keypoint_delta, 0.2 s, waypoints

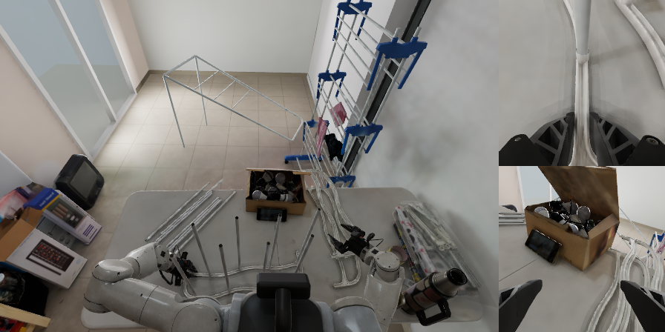R 414 1008 515, -49 37 79, 82 -11 56, 82. L -254 1183 382, 53 85 -3, -6 0 -100, 14. Camera 1196, 1 74 68, 100 -1 0

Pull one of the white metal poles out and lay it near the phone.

R486510497491493488484494498 L500500500501500514499500485
